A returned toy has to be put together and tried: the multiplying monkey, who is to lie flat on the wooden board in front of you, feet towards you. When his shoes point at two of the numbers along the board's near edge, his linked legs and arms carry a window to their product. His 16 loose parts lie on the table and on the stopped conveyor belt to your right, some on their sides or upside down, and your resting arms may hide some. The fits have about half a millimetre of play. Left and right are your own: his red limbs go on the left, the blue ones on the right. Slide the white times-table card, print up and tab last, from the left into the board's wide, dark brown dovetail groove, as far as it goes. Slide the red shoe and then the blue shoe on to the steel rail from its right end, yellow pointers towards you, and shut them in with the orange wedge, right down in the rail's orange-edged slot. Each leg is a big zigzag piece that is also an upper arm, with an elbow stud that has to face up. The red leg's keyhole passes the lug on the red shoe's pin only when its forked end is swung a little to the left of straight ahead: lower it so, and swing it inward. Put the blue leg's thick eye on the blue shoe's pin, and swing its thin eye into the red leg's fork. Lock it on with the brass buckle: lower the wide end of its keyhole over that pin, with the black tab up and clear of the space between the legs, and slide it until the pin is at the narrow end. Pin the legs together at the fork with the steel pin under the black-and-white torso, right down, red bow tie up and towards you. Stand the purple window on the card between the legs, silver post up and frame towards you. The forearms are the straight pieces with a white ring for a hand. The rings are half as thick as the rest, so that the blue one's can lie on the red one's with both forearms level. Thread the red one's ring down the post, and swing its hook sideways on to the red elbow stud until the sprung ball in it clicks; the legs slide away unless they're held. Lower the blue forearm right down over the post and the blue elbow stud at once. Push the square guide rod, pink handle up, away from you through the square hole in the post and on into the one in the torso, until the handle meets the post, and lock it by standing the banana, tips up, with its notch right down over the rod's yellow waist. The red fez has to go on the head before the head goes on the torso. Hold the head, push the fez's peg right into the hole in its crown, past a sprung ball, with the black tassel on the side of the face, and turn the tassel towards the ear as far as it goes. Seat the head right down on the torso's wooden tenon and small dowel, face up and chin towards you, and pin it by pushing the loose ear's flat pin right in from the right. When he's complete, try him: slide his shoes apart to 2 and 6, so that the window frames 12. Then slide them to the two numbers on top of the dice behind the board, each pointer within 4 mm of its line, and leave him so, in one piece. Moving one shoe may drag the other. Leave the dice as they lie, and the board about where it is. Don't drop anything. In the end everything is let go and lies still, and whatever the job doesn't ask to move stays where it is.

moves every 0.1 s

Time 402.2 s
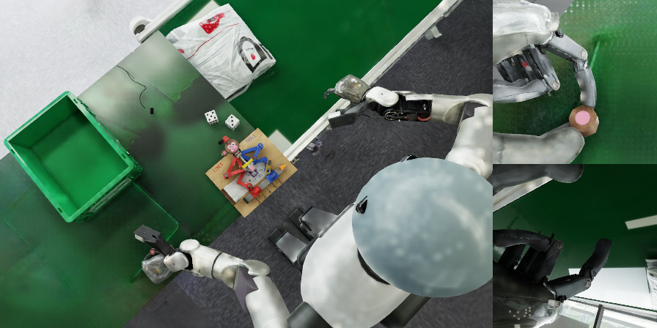C580 R575778352476597501434483573055e665725325 L412805224475594525575502566021e501749207

hold
hold
hold
hold
L500500500500500500515
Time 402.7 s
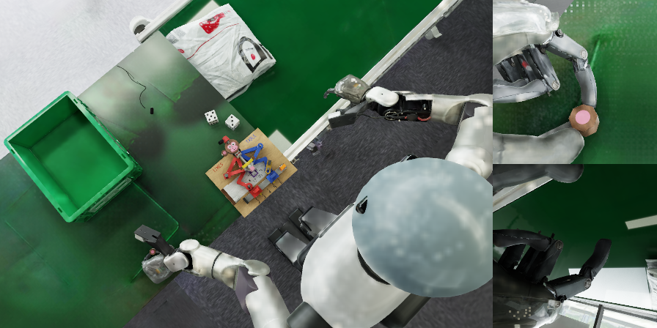C580 R575778352476597501434483573055e665725325 L412805224476594525575502566024e501749207

L500500500500500500515
L500500500500500500509
hold
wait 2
L502484498
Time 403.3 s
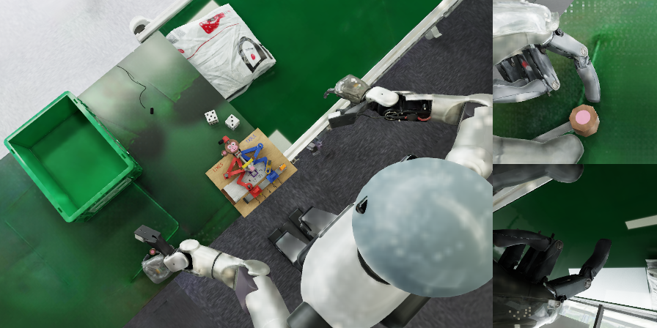C580 R575778352476597501434483573055e665725325 L412804224476594525575501566032e502749207

L504469496
L503473498497505501500
L503483500494511501500
L501493500492515501500
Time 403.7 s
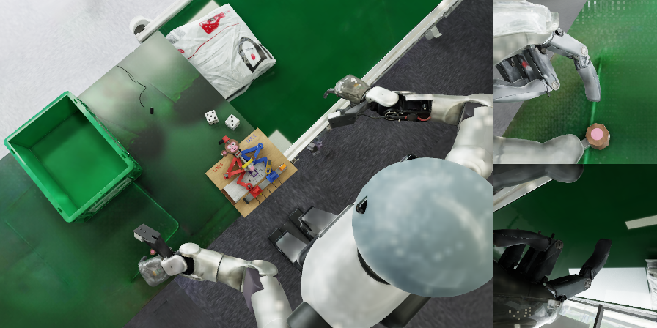C580 R575778352476597501434483573055e665725325 L413795224479595522582505558033e507751206

L499498499491516501500
L499501498491517501500
L499500499491517501500
L500500498490517501500
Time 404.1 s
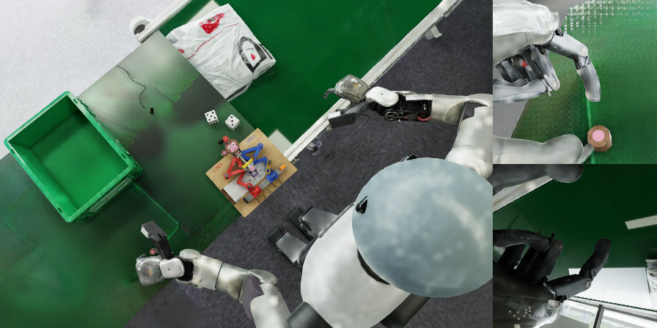C580 R575778352476597501434483573055e665725325 L413795224483597515593511535033e506753198

L500500499490517501500e491505471
L500501499490517501505e488504469
L499501497490517501505
L499500499491517500505
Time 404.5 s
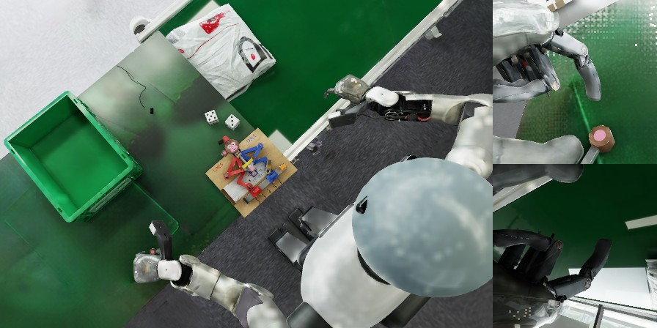C580 R575778352476597501434483573055e665725325 L413796224485599506599514509035e502754188

L499500499490517501500
L499500499490517501505
L499501499491518501500e480495470
L499500500491518501505e477492468
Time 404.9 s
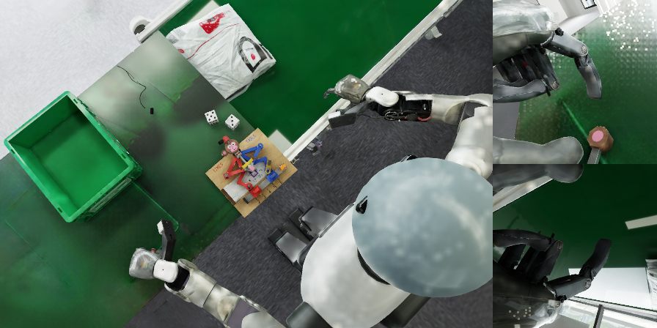C580 R575778352476597501434483573055e665725325 L413796225485599498597515482038e496752179

L499501496489517501500
L499501498490517501505
L499502499490517501505
L499502499490517500507e476486480
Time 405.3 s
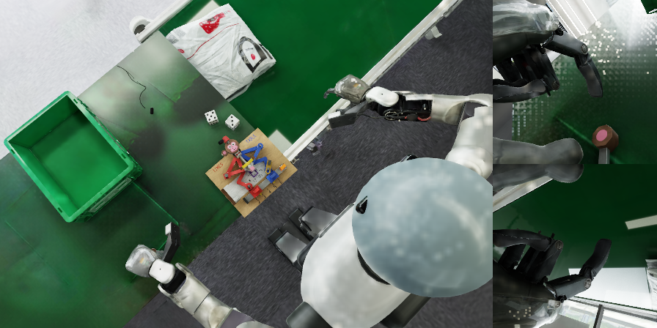C580 R575778352476597501434483573055e665725325 L414797225482598489589511456042e488749172

L499500500491517500506e474484481
L496499498490518502507
L498499500491518501506
L498499500491517501507
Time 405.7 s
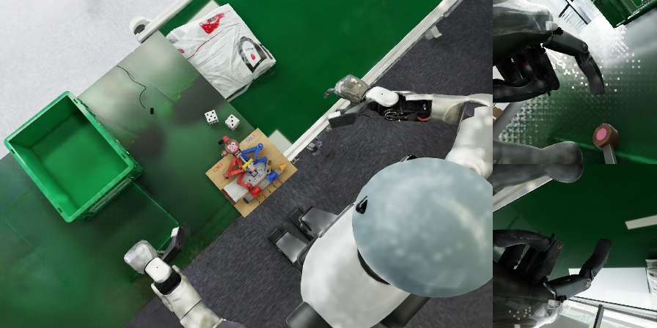C580 R575778352476597501434483573055e665725325 L414797225478596481575504434047e480743166

L498499500490517501506
L498499500494510501500e484487495
L497499500e491492496
L498500499
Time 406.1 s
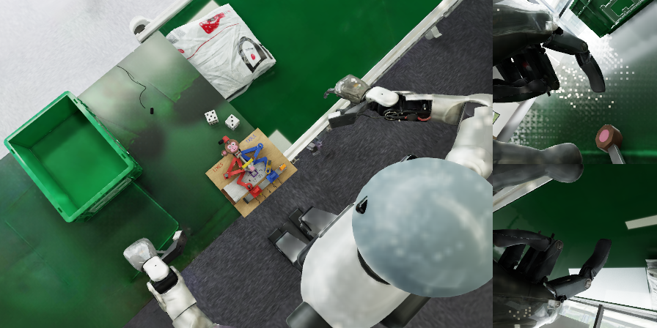C580 R575778352476597501434483573055e665725325 L413797225475594477567500426050e475740165

hold
hold
L498508499500500500485
L496517498500500500485
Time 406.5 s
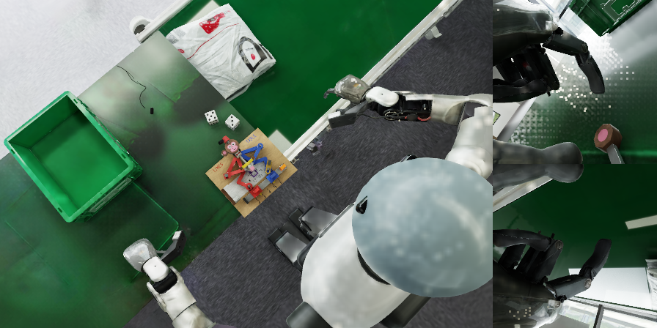C580 R575778352476597501434483573055e665725325 L412799224474594477567500426044e475740165

L498519498500500499489
L498516498500500499495
L499511499e494496504
L500507501e494496501
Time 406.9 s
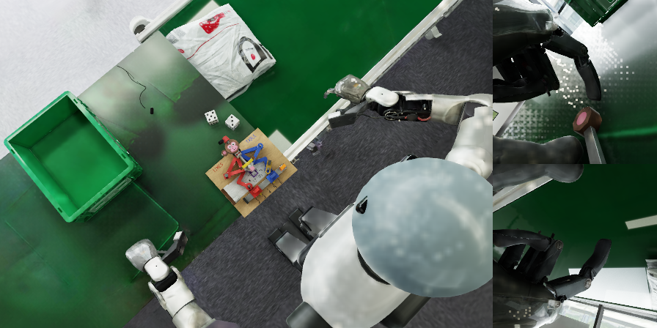C580 R575778352476597501434483573055e665725325 L412805224475594478567500426035e474740168

L498503499499500501488
L499503500500500500488
L501502500500500500476
L501501501500500500480
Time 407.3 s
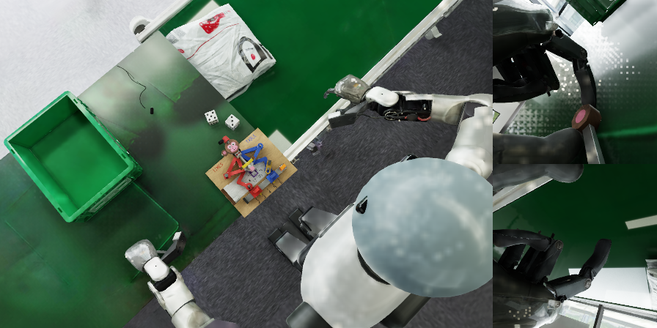C580 R575778352476597501434483573055e665725325 L411805224475594477567500426021e473740168

L501501501500501500483
L501501501500501500483
L501501500500500500483
L501492500
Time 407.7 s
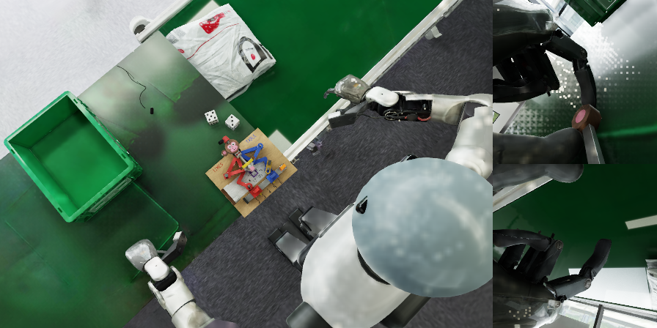C580 R575778352476597501434483573055e665725325 L412805224475594477567500426021e473739168

L501483500
L499478499
L499479498
L499487499
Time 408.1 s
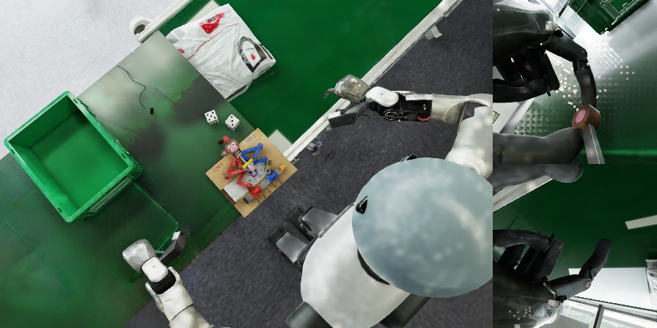C580 R575778352476597501434483573055e665725325 L412798224475594477567500426021e472738164

L499496499
hold
hold
R491492491501498504500 L509495507501500494490
R482484482502496509500 L519490515502500489490
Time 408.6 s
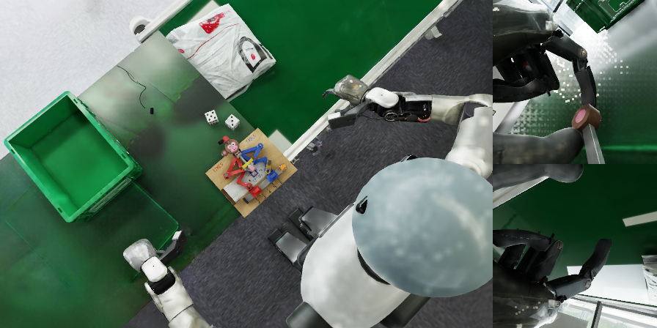C580 R572775350472596502433479571055e665726325 L415796225481595477567496426021e472738164

R478481478502495511500 L521485521504500488490
R479482478502495510500 L521485522504500488490
R478482477502494510500 L521486521504500488490
R479482477502494511500e495518486 L521486521504500489490
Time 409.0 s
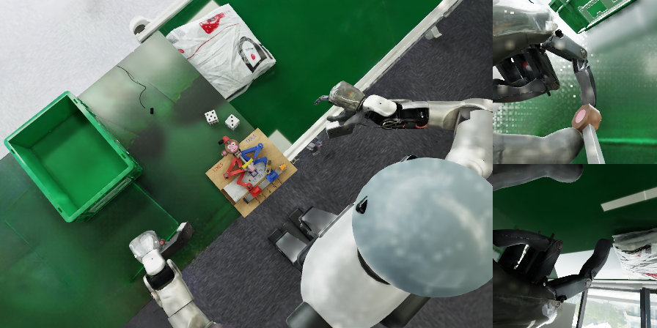C580 R563767341458591503432466565055e664729323 L424791233499598481566487426021e472738167

R478481478502495511500e493520484 L522486521504500489490
R479483476501495511500 L522486522504500488490
R478482478501495511500 L521486521504499488490
R478481478502495510500 L521485522504499488490
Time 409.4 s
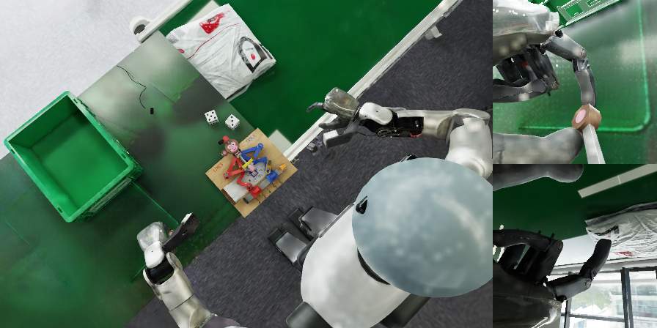C580 R555760332445583502434454559055e660736318 L434786241517597485563478426021e473740171

R477479478502495511500 L522486522504500488490
R477479479502495512500e485518486 L521486521504500488490
R477480479502495511500e484519485 L521486521504500488490
R478481478501495511500 L522486522504499488490
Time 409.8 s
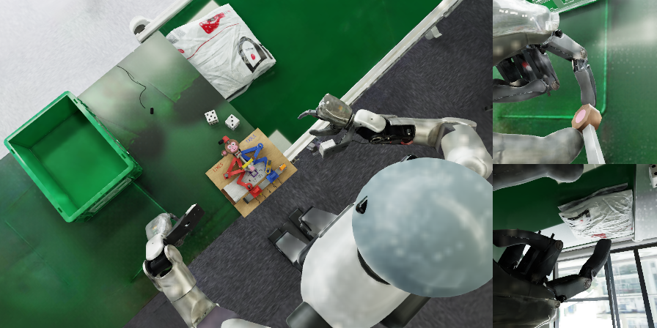C580 R546752324432574501438442552055e654743313 L443781248535593490559470425021e474742178

R478480478502495511500 L522486522504499488490
R478480479502495511500 L523486522504500488490e502501514
R477479479502494511500 L523486521504500488490e501500513
R477480479502495511500 L521488519503500489490
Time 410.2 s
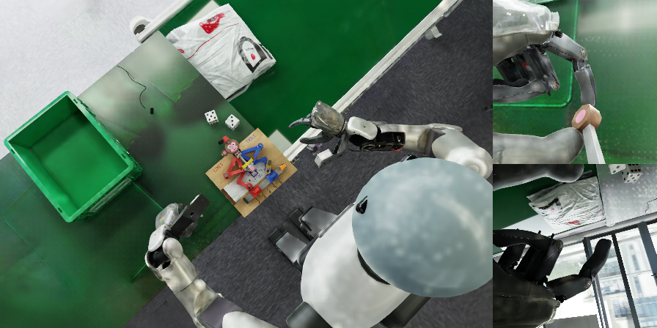C580 R537745315422562497443431546055e647747311 L453776256551586494553463424021e476743185

R476480480502495511500 L522487521504499488490
R475481479502495511500 L523486522504499487490
R476481481502496511500 L523487521504500487490e505501516
R477493487501497507500 L524487522504500487490e504500514
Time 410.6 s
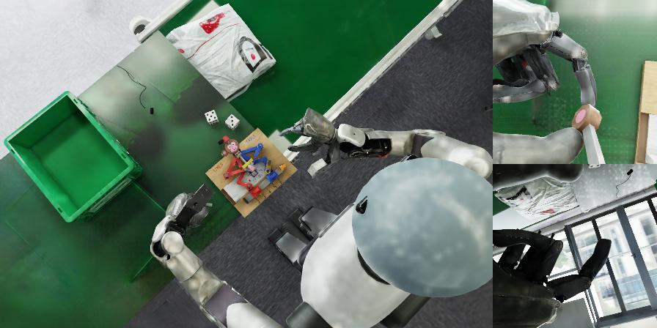C580 R527738307414551494451423540055e637751308 L462771265566575498546457422021e481745193

R477504494 L523488520503499487490
R480507497 L522487520503499488490
R489502498 L522487520504500488490e506500514
R496499499 L523486521504500487490e484492494
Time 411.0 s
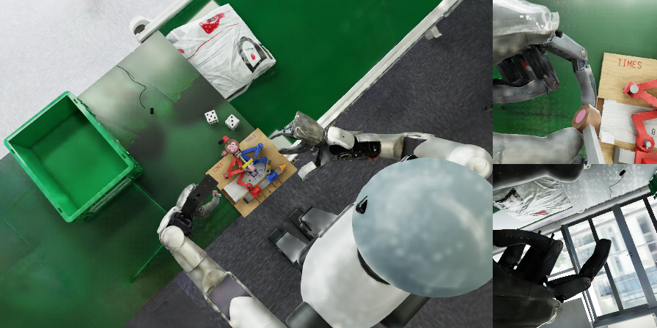C580 R521740306414550493452422540055e631753306 L472765274579561503538454419021e482745198

L522489519502500488490
L518495511499500489490e473484489
L521491516501500488490
L520489517502500489490
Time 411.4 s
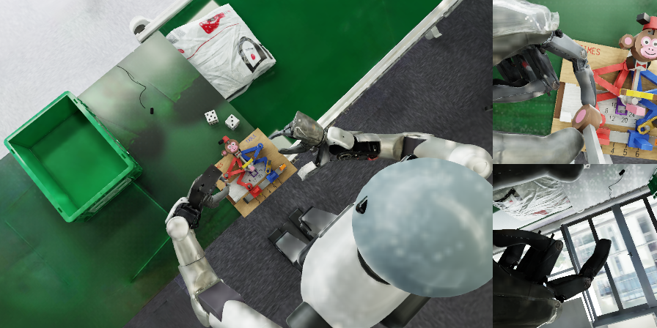C580 R521740306414550493452422540055e631753306 L481760280589545505529450419021e474740195

L522488519503500489490
L524488521503499487490
L523489519503500488490e499496510
L523489518503500488490e497495510
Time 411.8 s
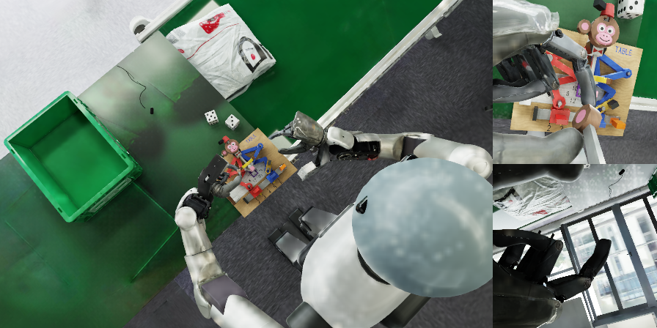C580 R521740306413550493452422540055e630753306 L491756288596527507521449416021e476740200

L522488519503500488490
L522488519503500489490
L523487520503500488490
L523487520503500487490e503496514
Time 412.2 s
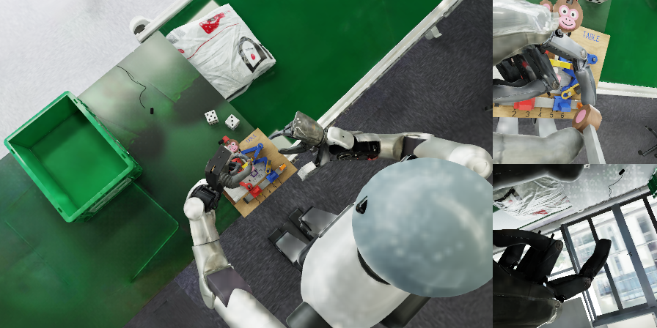C580 R521740306413550493452422540055e630753306 L500751296599509508512450414021e479740205

L522488518503500488490e500494512
L511495510501500495490
L510495509501500495490
L510494510501499494490
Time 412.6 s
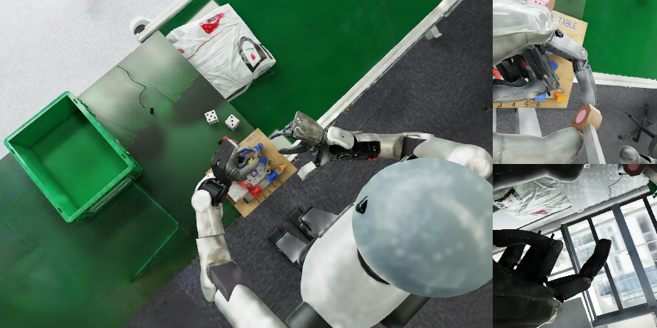C580 R521740306413550493452422540055e630753306 L506748300600499508507450413021e480739209

L511493509502499494490e499496507
L509495507502500495490e496495505
L505498505500500498490
L504497505500500497490
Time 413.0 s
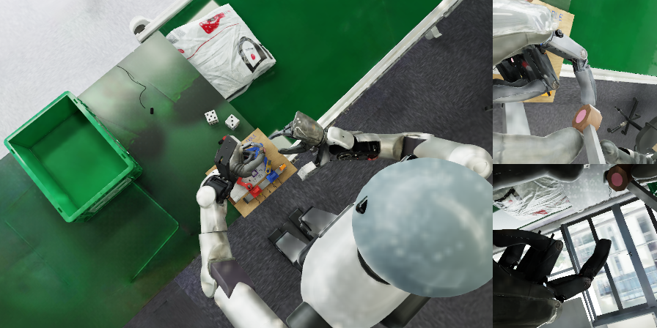C580 R521740306413550493452422540055e630753306 L509746303599492509504451413021e480738211

L505497505
L505497505501500498490
L504497504501500498490
L504497504501500498490e496496503
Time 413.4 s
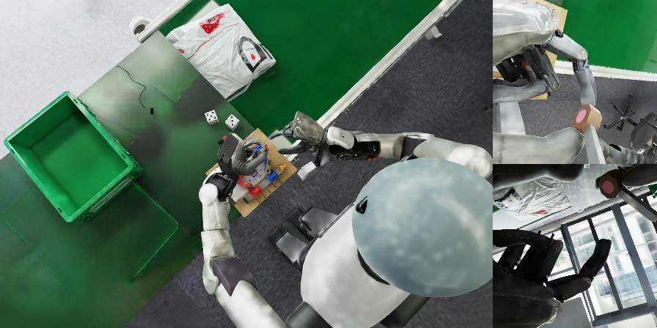C580 R521740306413550493452422540055e630753306 L511745305599489508502452412021e481738213

L503497503501500498490e494495502
hold
hold
hold
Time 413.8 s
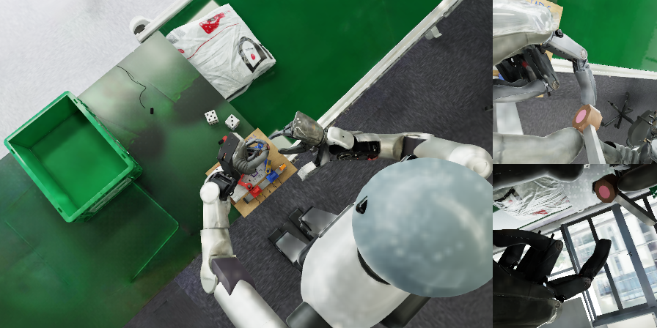C580 R521740306413550493452422540055e630753306 L512745305599488508501453412021e480737213

hold
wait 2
R493503499500500500485
R487506499499500499485
R488505499499500499495
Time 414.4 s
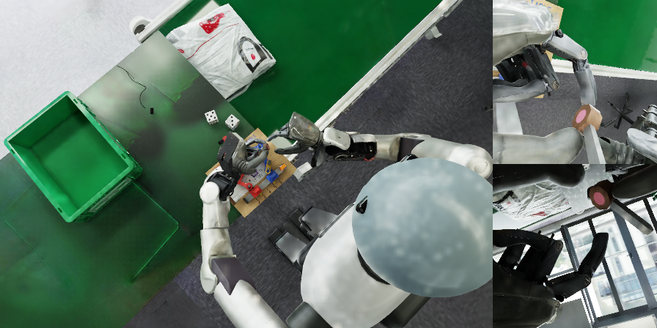C580 R518742306414550493451422540044e628753306 L512745305599488508501453412021e480737213

R490504499500500500495
R491504499500500500494
R492503499
R495501500
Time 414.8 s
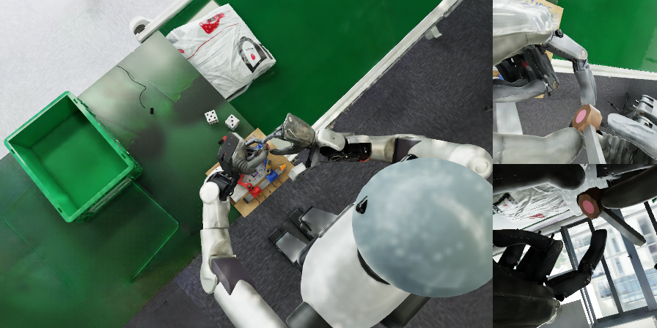C580 R515743305414551493451422540039e624754305 L512745305599488508501453412021e480737213

R496502500
R495503500
R495503499
R495502499
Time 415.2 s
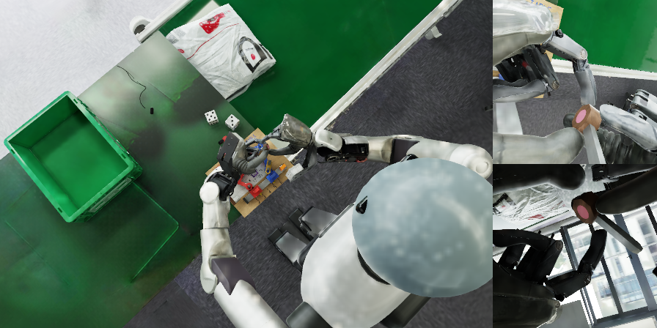C580 R513745305414550493451422540039e623754305 L512745305599488508501453412021e480737213

R496501499
R498500500500500500463
R500500500500500500463
R500500500500500500484
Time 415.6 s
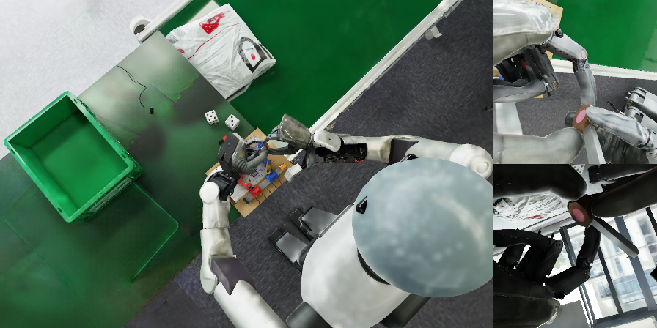C580 R512745305414551493451422540021e622754304 L512745305599488508501453412021e480737213

R500500500500500500484
R500500500500500500484
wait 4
L500501500500500500523
L500501500500500500523
L500500500500500500515
L501499500500500500505
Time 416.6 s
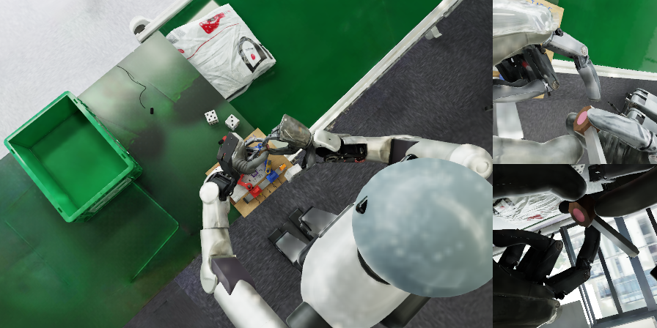C580 R512745305414551493451422540021e622754304 L511745305599488509502452412034e480737213

hold
hold
hold
L489501499
L480503498
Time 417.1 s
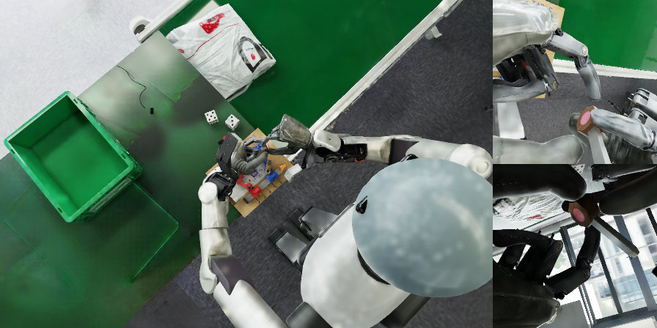C580 R512745305414551493451422540021e622754304 L509745305599488508501452412034e479736213

L482502500
L485500500
L485500499
L484501500
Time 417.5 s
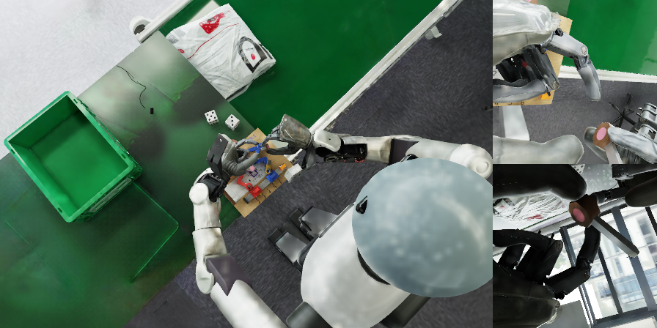C580 R512745305414551493451422540021e622754304 L503746304599488508501452412034e477734214

L487501500
L490500500
L492500500
L492500501
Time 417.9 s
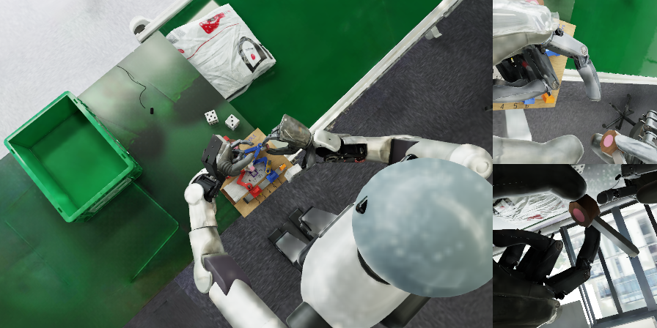C580 R512745305414551493451422540021e622754304 L499747304599488508501452412034e476733215

L492500501
L494500500
L495500500
L495500500
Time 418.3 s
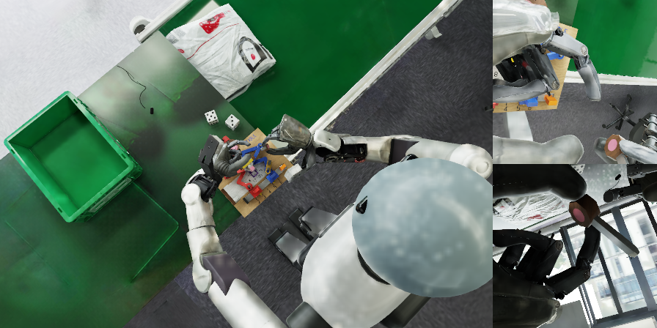C580 R512745305414551493451422540021e622754304 L497747304599487508501452412034e475732215

L497499501
hold
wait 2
R498509506503499493490 L491504489500498508500
R495519512505497486490 L483508478499497515500
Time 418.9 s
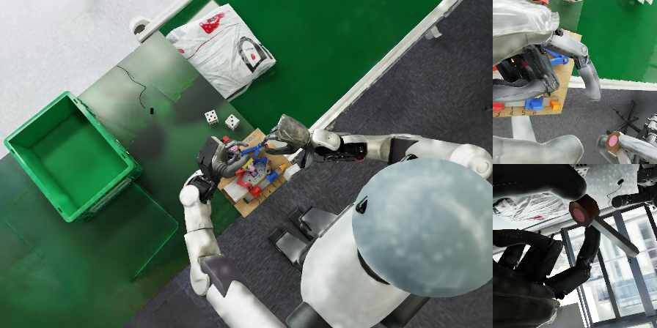C580 R511748306418557493445425538021e621753306 L495747302599495510507453412034e473732212

R494522516507497484490 L478512470498496518500
R493521516507497484490 L478512470499496518500
R493520516507498484490 L478512470499497518500
R493520516507498484490 L479512471499497518500
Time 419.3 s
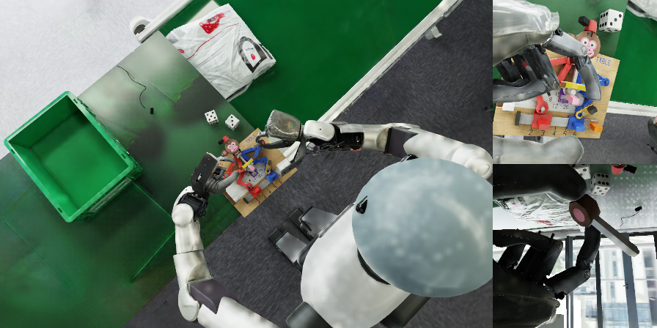C580 R509757312434575496427438528020e618749313 L486752290596522515524456413034e466732197

R493520516507497485490 L479511471499497518500
R493520516507497485490 L479511471498496518500
R493520516507498484490 L479511471499496518505
R492519515507497484490 L480511471499497518505
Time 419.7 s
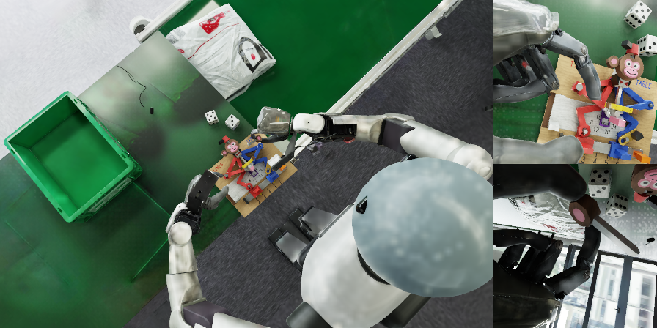C580 R507767318454589501413455520020e611745319 L477756279586548519539464415036e461730183

R491518514507497485490 L480511471498497518505e490487468
R491518515507497485490 L480511471499496518500e491486468
R491519514507497485490 L480512470499497518505
R490519514507497485490 L481512470498497518505
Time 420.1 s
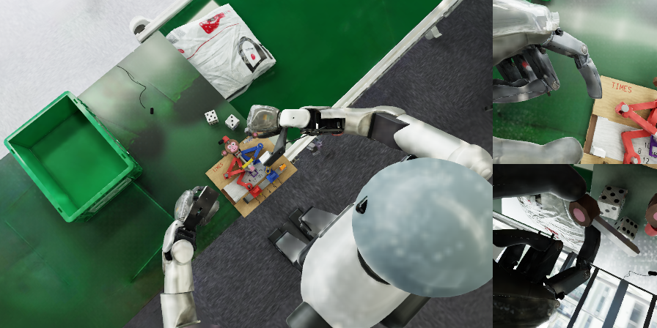C580 R504776324476597509404475512020e602740323 L468760268569569523552476418039e458725171

R490518513507497484490 L481512470498497518506
R490517514507497484490 L481512470498497517505
R490518512506498487490 L481512470498497517507
R491520510505498489490 L482512470498497517506
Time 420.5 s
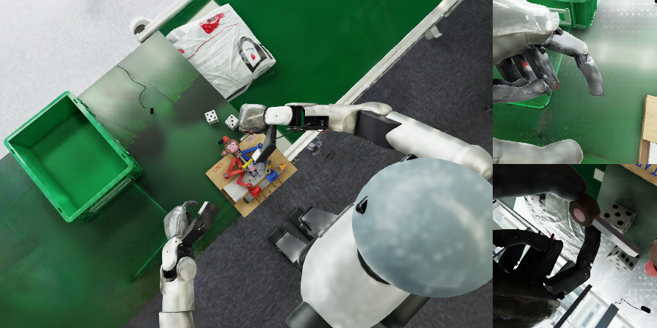C580 R501786330497598517400496508020e590733322 L460764256546585525561490421044e458720160

R494521504503498494490 L482513470498497517508
R496519501 L482513470498497518506
R500512499 L491509481499498510500
R501504498 L493508483499498508506
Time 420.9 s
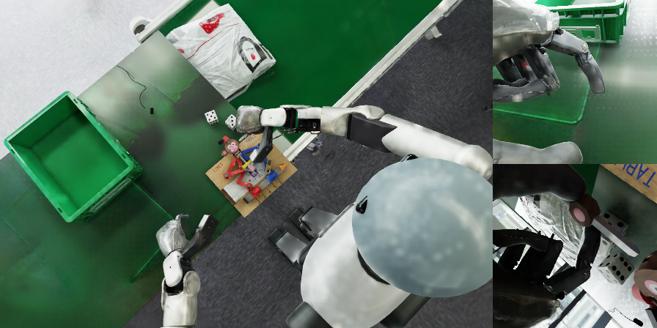C580 R500791331500598519400499506020e585732319 L453768247526593526565503424048e459716153

R500501498 L490507483499498511506
R501502499 L490508481498498510505
R501502499 L496506489499499505500
L497505491499499504506
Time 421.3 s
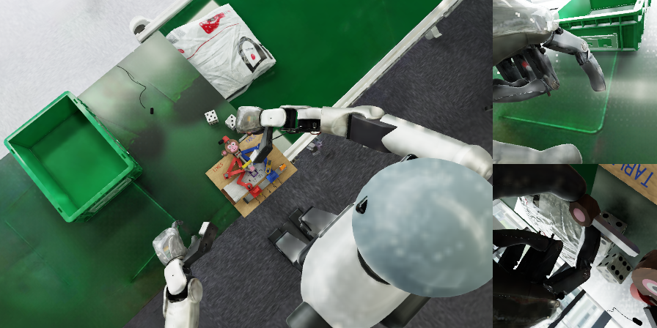C580 R500791330500598519400499506020e585732319 L449770242514596525566510425052e460714149

L495505490500499505506
L495505490499499505500
L496505491499499504500
L497503493499499503500
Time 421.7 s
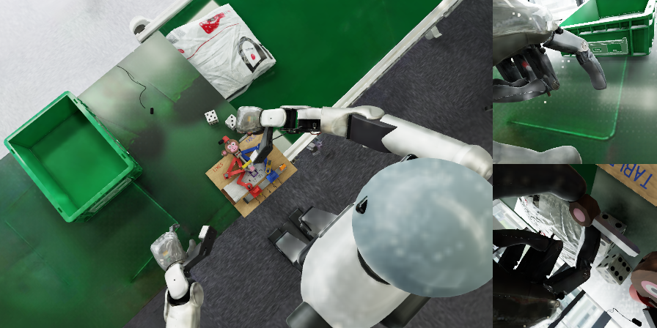C580 R500792330500598519400499506020e585732319 L447771239507597525566514426055e460713147

L498504494499500503500
L498503495500500503500
L498503494499499502500
L498504493499499503500
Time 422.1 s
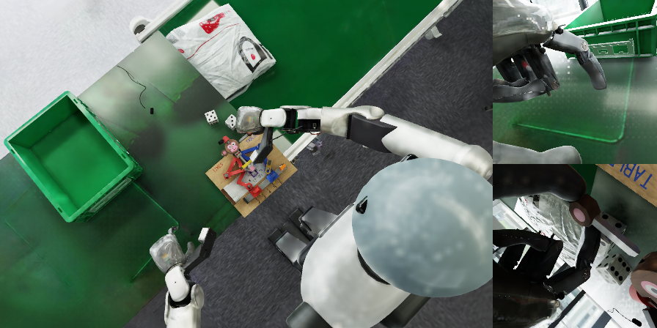C580 R500792330500598519400499506020e585732319 L445772237502597525566517427055e461713146

L499503496e504503496
L501502498
L502501499
L502501499
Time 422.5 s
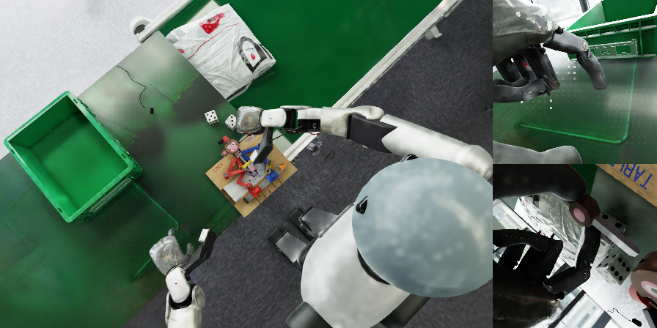C580 R500792330500598519400499506020e585732319 L445772236501597524566518427055e461713146

hold
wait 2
R498501500
R497501500500501502490
R496499499
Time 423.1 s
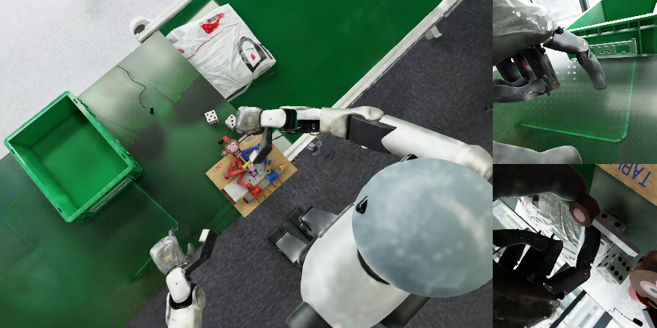C580 R500792330499598519400498507020e584732318 L446772236501597525566518427055e461713146

hold
R498499498
R497499498
R497500498
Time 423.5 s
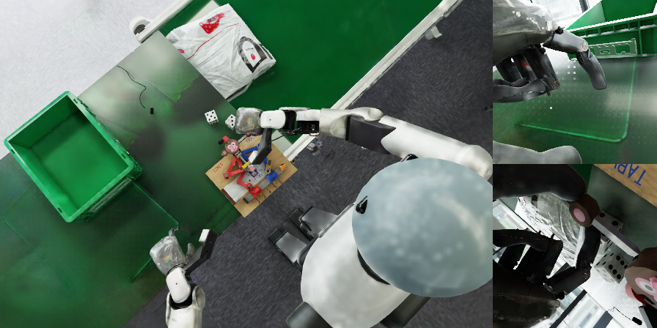C580 R499792330499598519400498507020e584732318 L446772236501597525566518427055e461713146

R497499499
R497498499
R497497498
R496497498
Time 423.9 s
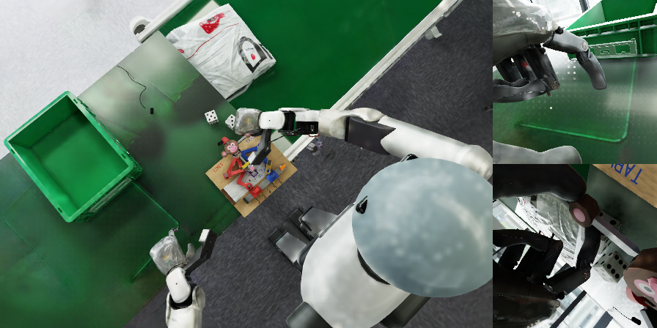C580 R498793329499598519400498507020e583732317 L446772236501597525566518427055e461713146

R495498497
R496498498
R497498498
R497497498
